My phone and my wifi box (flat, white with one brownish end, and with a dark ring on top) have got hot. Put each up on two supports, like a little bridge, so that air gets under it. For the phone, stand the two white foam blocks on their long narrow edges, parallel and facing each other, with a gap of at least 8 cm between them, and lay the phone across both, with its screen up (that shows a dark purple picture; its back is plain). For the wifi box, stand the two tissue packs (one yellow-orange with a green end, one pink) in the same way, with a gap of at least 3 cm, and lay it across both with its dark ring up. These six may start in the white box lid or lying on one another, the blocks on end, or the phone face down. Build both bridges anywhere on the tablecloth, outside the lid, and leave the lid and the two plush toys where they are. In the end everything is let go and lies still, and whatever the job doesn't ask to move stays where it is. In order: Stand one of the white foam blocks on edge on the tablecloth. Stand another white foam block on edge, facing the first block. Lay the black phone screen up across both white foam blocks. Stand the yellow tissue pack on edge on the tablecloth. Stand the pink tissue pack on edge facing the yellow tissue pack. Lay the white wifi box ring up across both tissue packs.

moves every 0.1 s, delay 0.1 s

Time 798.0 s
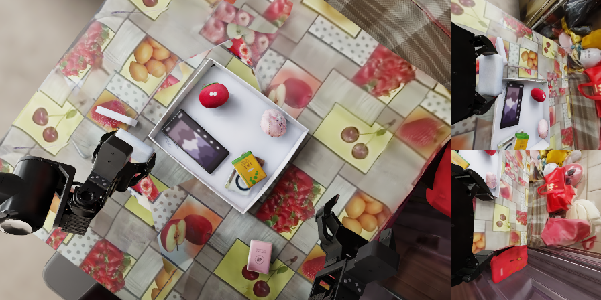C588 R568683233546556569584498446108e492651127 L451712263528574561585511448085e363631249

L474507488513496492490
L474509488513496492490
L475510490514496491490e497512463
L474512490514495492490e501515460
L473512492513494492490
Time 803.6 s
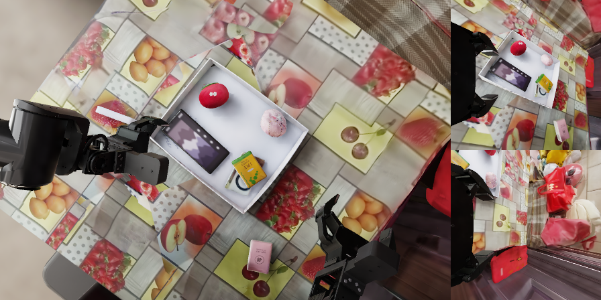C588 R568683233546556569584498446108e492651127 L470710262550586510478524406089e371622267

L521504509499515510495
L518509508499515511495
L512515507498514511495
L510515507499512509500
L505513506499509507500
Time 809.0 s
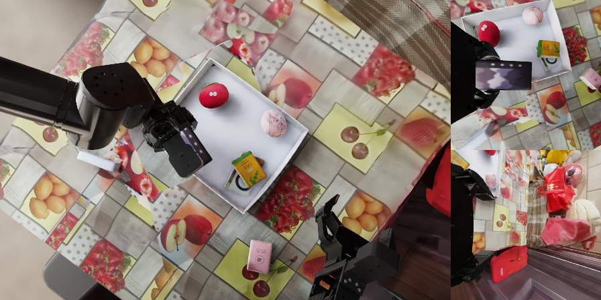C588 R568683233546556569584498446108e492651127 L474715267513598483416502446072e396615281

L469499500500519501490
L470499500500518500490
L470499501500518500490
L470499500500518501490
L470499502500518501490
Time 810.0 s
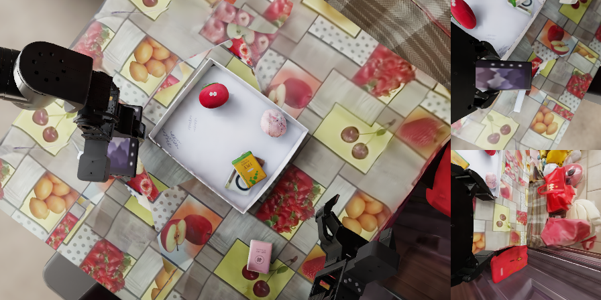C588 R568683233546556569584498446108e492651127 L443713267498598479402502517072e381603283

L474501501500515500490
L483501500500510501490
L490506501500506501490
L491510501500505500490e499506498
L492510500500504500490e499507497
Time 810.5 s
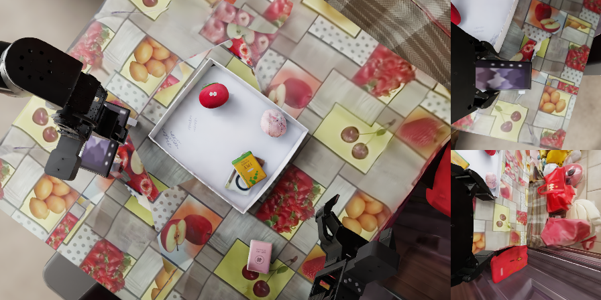C588 R568683233546556569584498446108e492651127 L435714268494598480407501536072e379601283

L495509498
L498509499
L500509499
L499509499
L498508499
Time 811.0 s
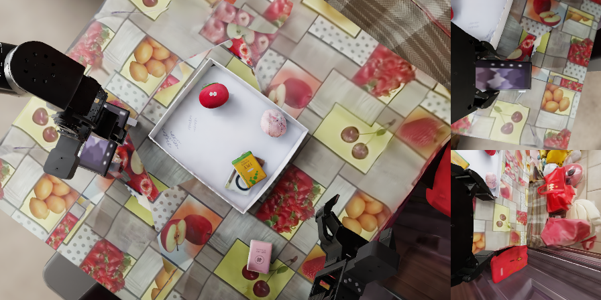C588 R568683233546556569584498446108e492651127 L434718268494598480407502537072e379603282

L498507498
L499505498499500501520
L498503498499500501520
L498502499500500500516
L498502499
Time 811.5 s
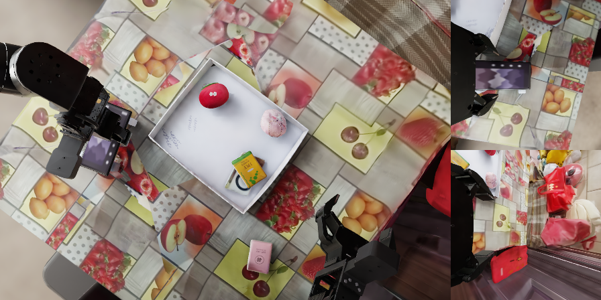C588 R568683233546556569584498446108e492651127 L434719268494598480407502537091e380604282

L498501499
L498501499
L498501499
L498501499
hold
hold
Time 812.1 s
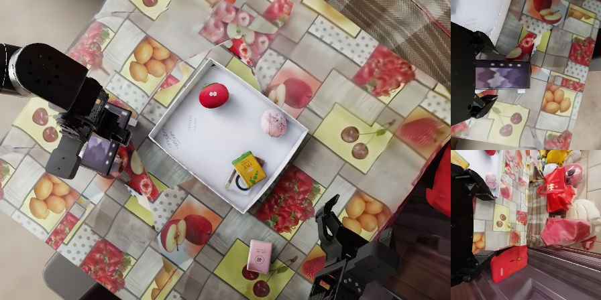C588 R568683233546556569584498446108e492651127 L433720267494598480407502537091e380604282

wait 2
L502495500
L503490500
L515487499503503497500
L526486498506505495500
L534491493507507494500
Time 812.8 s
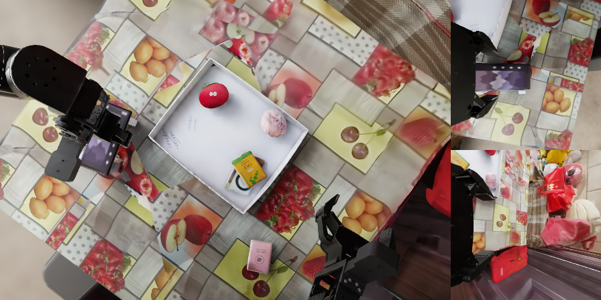C588 R568683233546556569584498446108e492651127 L436716267495598483408502539091e380604283

L538497491507508493500
L530499491505506495500
L528500492506505495500
L533501492507507494500
L529500490505506495500
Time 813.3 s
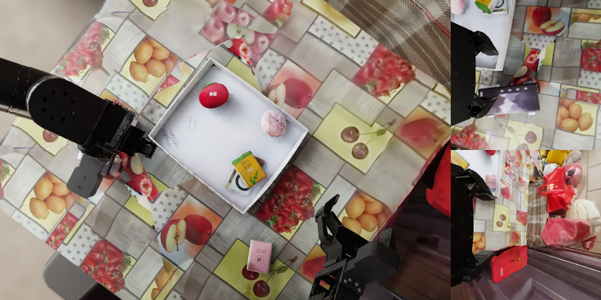C588 R568683233546556569584498446108e492651127 L454715263505600497414506551091e387607283

L529500491506506495500
L533501491507507494500
L528501489505506495500
L527502491505506496500
L532502491507507495500
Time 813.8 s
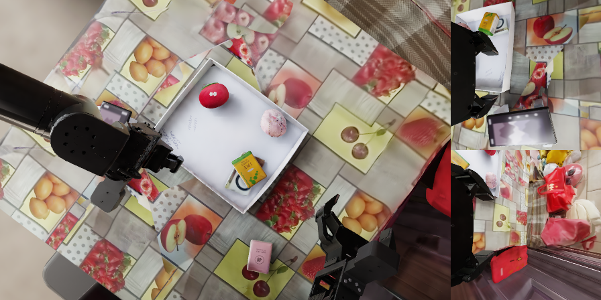C588 R568683233546556569584498446108e492651127 L468716259514599506420508560091e395612283

L528501492506506495500e516514494
L526502491506505496496e515514493
L532502492507506495500
L529501491505506495500
L527502493506505495500
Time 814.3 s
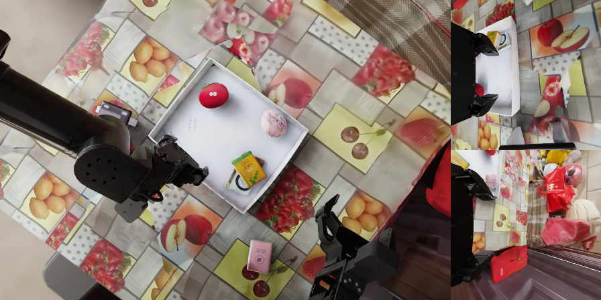C588 R568683233546556569584498446108e492651127 L483716255525596515429507570088e405618280

L531502492507506495500
L527502491505506496500
L527502494506506495500
L530502494507506495500
L527501491506505496500
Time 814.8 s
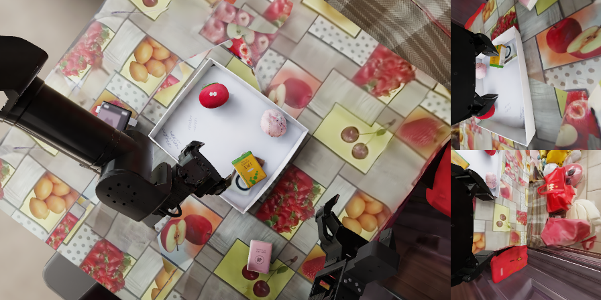C588 R568683233546556569584498446108e492651127 L500717251537590523439505579088e416622276

L523501494505504496500
L519502495504504497500
L516502496504504497500
L513501497503503498500
L510501497502502499500
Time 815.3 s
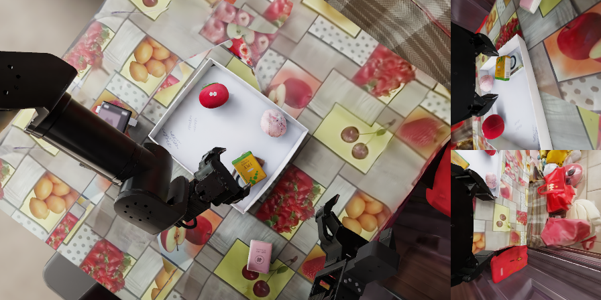C588 R568683233546556569584498446108e492651127 L508717248544586527444503583088e423624273

L509500498502501499500
L508501498502501499500
L507501498502502499500
L507501498502502499500
L508500499502501498500
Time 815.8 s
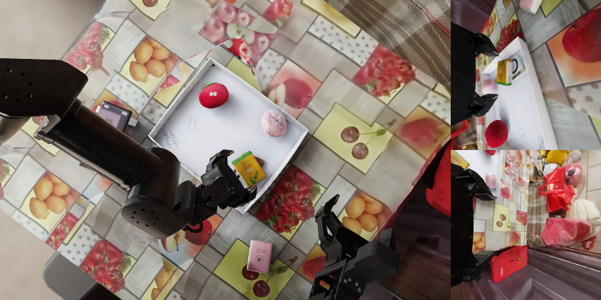C588 R568683233546556569584498446108e492651127 L512718247546584528447501585088e426625271

L505500499
hold
hold
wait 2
L503504500
L505508501
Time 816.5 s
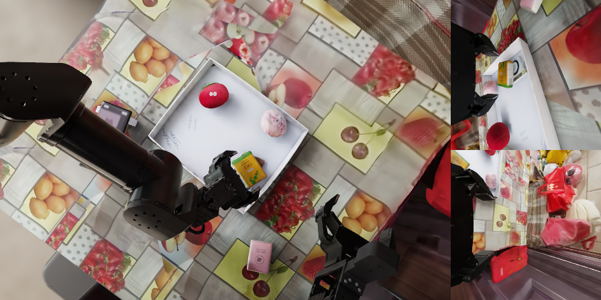C588 R568683233546556569584498446108e492651127 L514718247548583529447501585088e427625270

L505512502
L504514503
L502515504
L501515504
L501512504
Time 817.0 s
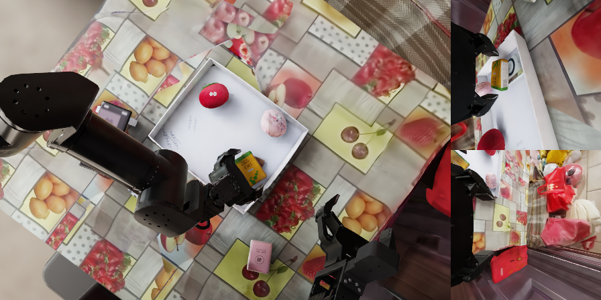C588 R568683233546556569584498446108e492651127 L516725248548583529447501585088e430628267

L501509503
L501504502500500501466
L500502500500500501466
L500500500500500500476
L500500501500500500484
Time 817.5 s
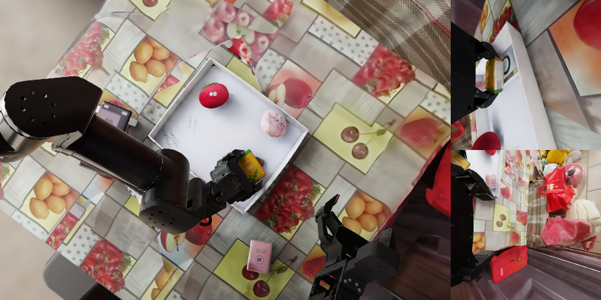C588 R568683233546556569584498446108e492651127 L517727249547583529447500585070e431628265

L500500501500500500484
L499500501500500500484
L500490501
L500481501
L502475501
L502474500e492494510
L502484500e494498505
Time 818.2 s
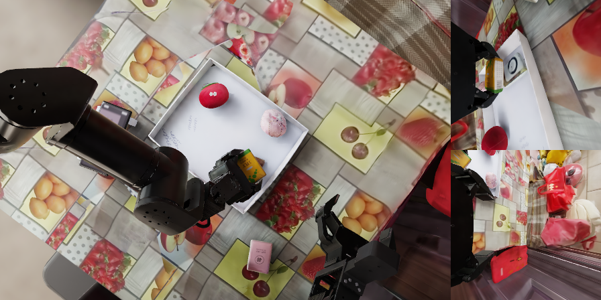C588 R568683233546556569584498446108e492651127 L516721249547583529447500585070e429626268

L503494500
hold
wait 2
L499498498498499500490
L498497496495497501490
L495494492491494502490
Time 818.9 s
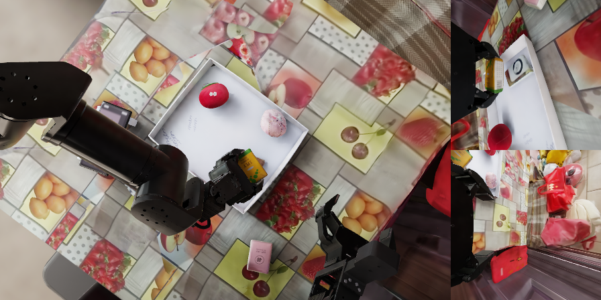C588 R568683233546556569584498446108e492651127 L516718248547584528446502584070e427625270

L494491489488491503490
L493490487486490503490
L493490487485490503490
L492490488485489504490
L492489488485489503490
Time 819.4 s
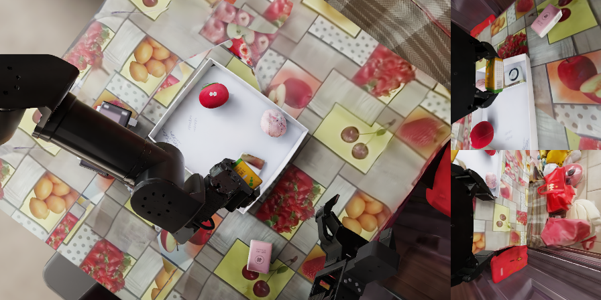C588 R568683233546556569584498446108e492651127 L511713242536593512431518570070e423626271

L492489487485490503490
L492491487485490504490
L493492486485489503490
L491495486486489503490
L490498485485489504490
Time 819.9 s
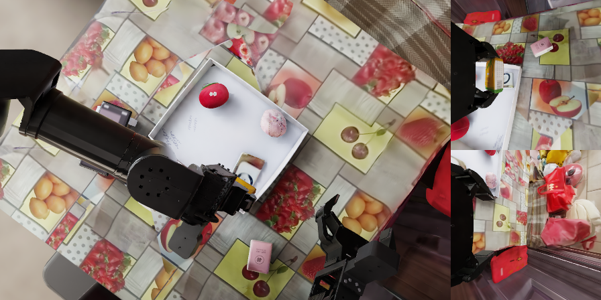C588 R568683233546556569584498446108e492651127 L507710235530595494418529550070e418627272

L490499485485489504490
L490499486485489503490
L490499484485490503490
L490499485485490504490
L491499485485489504490
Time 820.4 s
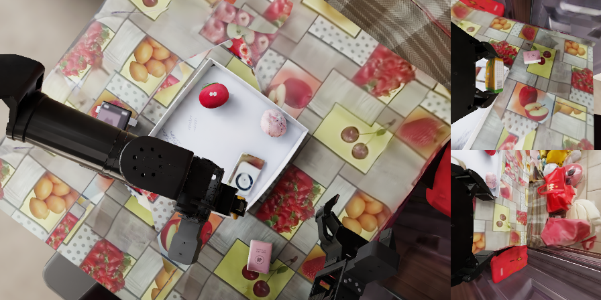C588 R568683233546556569584498446108e492651127 L502709227526593472409533525070e411630270

L491500486485489504490
L490500484485489504490
L490502486486489504490
L490504486485490503490
L491508488485489504490
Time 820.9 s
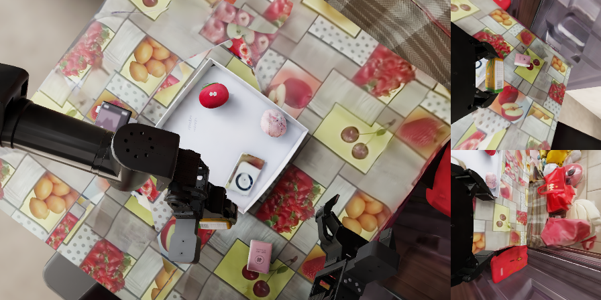C588 R568683233546556569584498446108e492651127 L497709218527582450404528495070e404634267

L491511490485489505490
L491511488485489504490
L491512489486489504490
L490512489485489504490
L491511489485489504490
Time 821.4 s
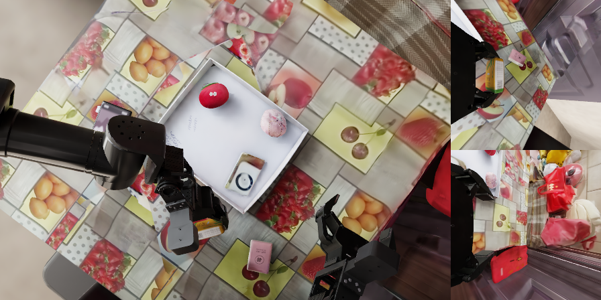C588 R568683233546556569584498446108e492651127 L492714212533568435406516469070e399638262

L491513489486490505490
L492513488486490504490
L495514492490493503490
L496515495494496502490
L500511497496497501490e503507488
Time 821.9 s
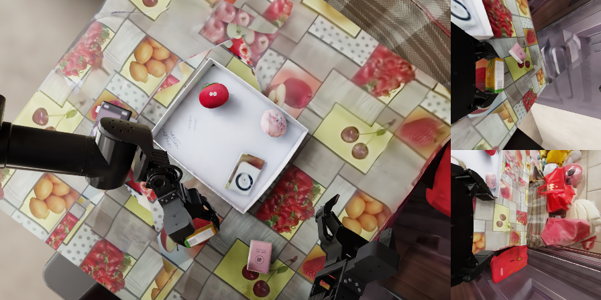C588 R568683233546556569584498446108e492651127 L489720208539557428411503455070e397641256

L499507498
L500505499
L501506500
L501507500
L501507499
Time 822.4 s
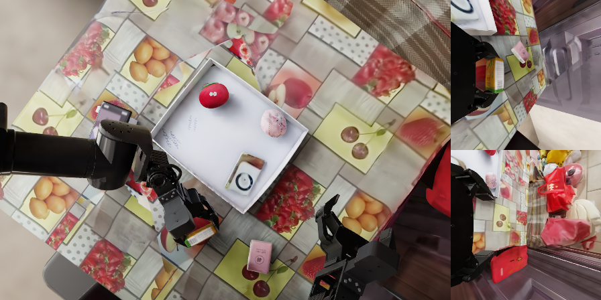C588 R568683233546556569584498446108e492651127 L489724208540556427412501453070e398643253

L500506499
L500505499
L500503499500500500520
L500501499500500500520
L500501499500501500516
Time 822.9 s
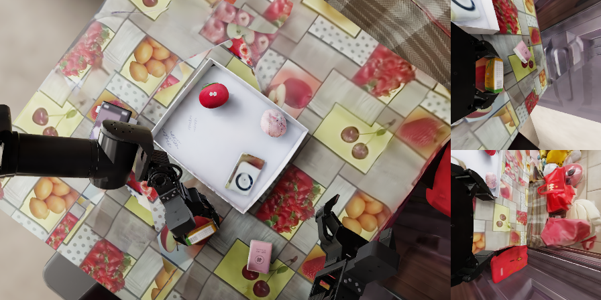C588 R568683233546556569584498446108e492651127 L489726208540556427412501453079e400644252

hold
hold
hold
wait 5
R498502498498498499500 L499494502
R496504497496496498500 L497488505
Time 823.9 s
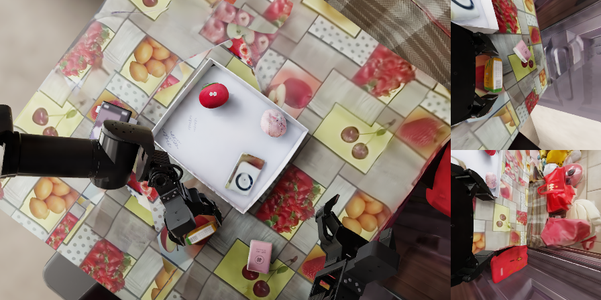C588 R567683232546556569584498446108e494651126 L489726207539556427411501454089e399643253

R491507494493492497500 L494478512
R488509493491489496500e529491476 L491471517
R491507494493492497500e527491479 L494476514
R490507493492491497500 L489480515
R487508492491488496500 L482479518
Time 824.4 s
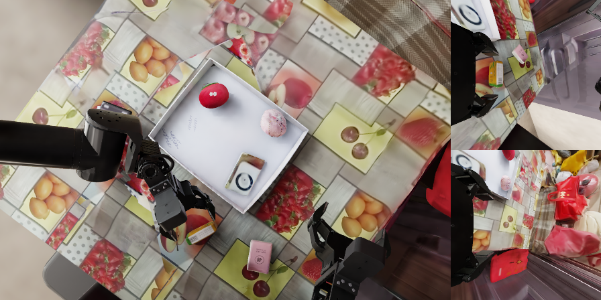C588 R563687229539562568590488459108e502648119 L485716213539556427411501454089e391639258

R491506494493491496500 L484485517
R490508493492491496500 L482488515
R487510492490489496500 L476488518
R491506494492491496500 L479492517
R490506495493491496500 L480491515
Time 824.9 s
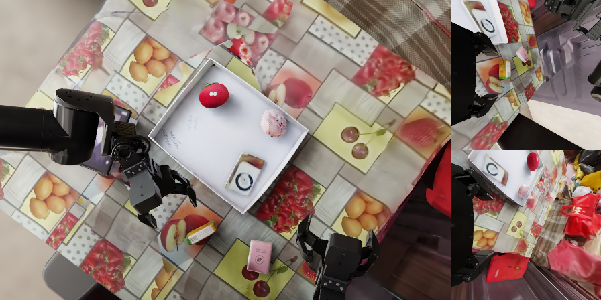C588 R558692225531571563595476480108e512643113 L474709223539556427412501453089e381631263

R488508493491488496500 L476488517
R490507494492490497500 L479492517
R491507494492490496496 L480491516
R487510491490488495500 L476488518
R491506494493492496500 L483493514
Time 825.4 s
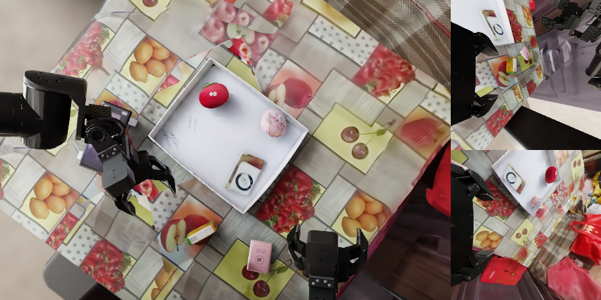C588 R553696221525578557595469500106e520639111 L464704230539555427411501454089e374625266

R490506495492491496500 L490496508
R487509491489487495500 L491495505
R485511490488485495500 L493497506
R485511490488485495500 L498498502
R486511491488485494500
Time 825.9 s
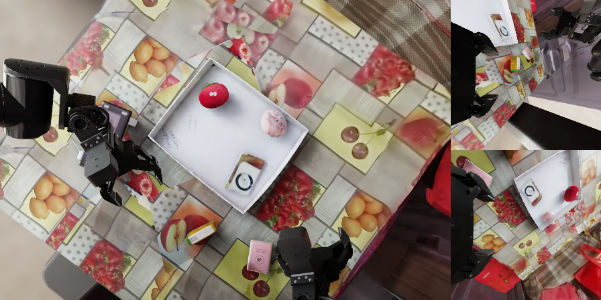C588 R546701216520586547590465526104e531633112 L459702234539556427411501454089e370621267

R486511490488485494500 Le497502496
R485511490488485494500 Le497502496
R486511490488485494500
R486512490488485494500
R488512489488486494500
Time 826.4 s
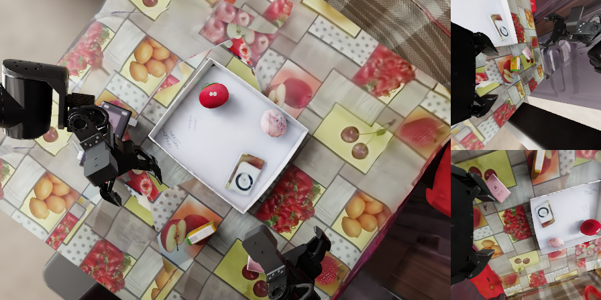C588 R538708209519593531574466559104e541628121 L459702234539556427412501453089e369622266

R487512489487486494495
R487512490488485494495
R486511491488485494495
R487512489487485494500
R486511491488485494500
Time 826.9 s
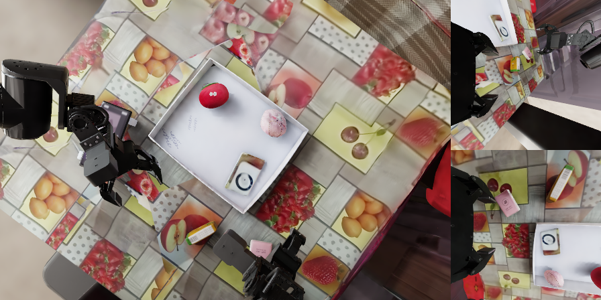C588 R531713203522596515555475580099e546626132 L459702234539556427412501453089e369622266

R488511490488485494500e501501524
R488511491489485495500e499502523
R489512490490488495500
R493507494493491496500
R494506496494492497500
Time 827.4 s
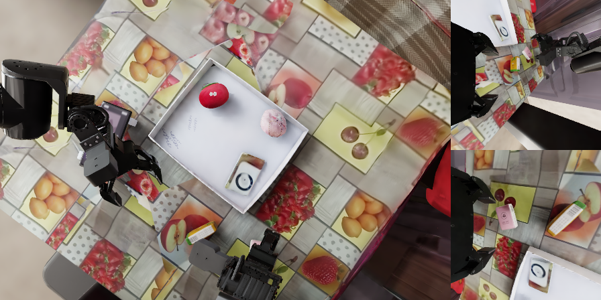C588 R525719198528596501533489594099e547626144 L459702234539556427412501453089e369622266

R495505496495493497500
R495504497496494497500e495505506
R496504497496495498500e495505503
R495506495496496499500
R495504497496496498500
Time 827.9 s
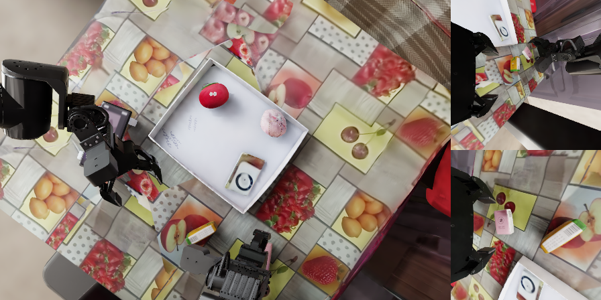C588 R522721196532595496522496597099e546627149 L459702234539556427412501453089e369622266

R496504497496495498500
R498502499498496499500e497503500
Re498503496
R501501499
hold
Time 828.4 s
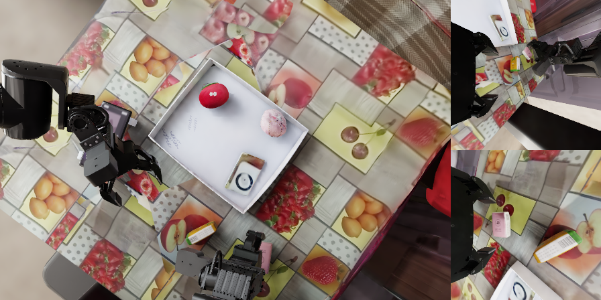C588 R521722195534594494516500599099e545628150 L459702234539556427412501453089e369622266

hold
R502505499
R504510499
R506518497499499500500
R508524496499497500500
R507520496
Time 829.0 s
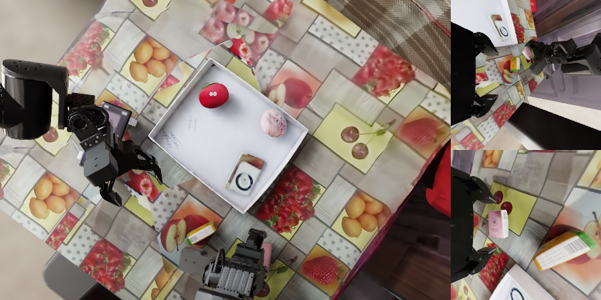C588 R523727195534594495515500599099e544629149 L459702234539556427412501453089e369622266

R505514496
R502507499500500500460
R500502499500500500460
R499500500500499500463
R499500500500499500482
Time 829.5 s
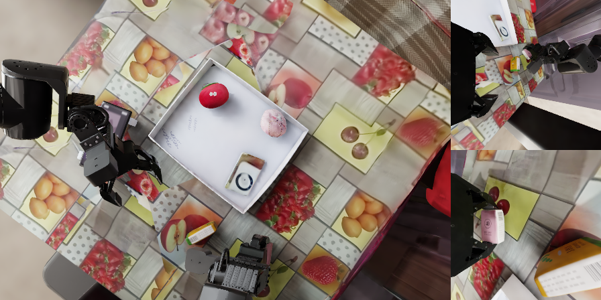C588 R525732194534594495514501599069e543630148 L459702234539556427412501453089e369622266

R499500500500499500483
R499500500500500500483
R499500500500500500483
R500491500
R500481500
R501476501
R501477501
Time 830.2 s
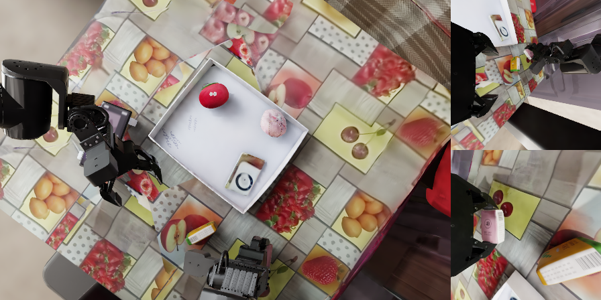C588 R524726193534594495513501599069e544628147 L459702234539556427412501453089e369622266

R501486501
R501495501e501500495
Re499502495
hold
hold
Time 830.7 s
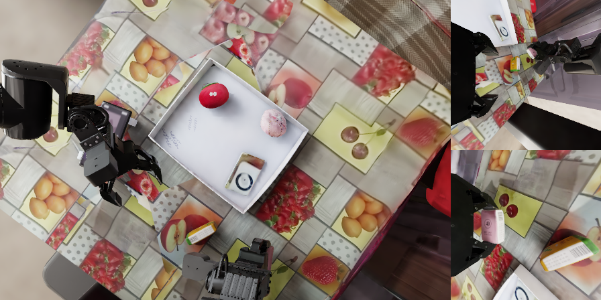C588 R524723194534594495513501599069e546627146 L459702234539556427412501453089e369622266

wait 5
R499500500502501502490
R497500501503502504490
R491500500505505509490
R488499501508507513490
R487499500509508514490
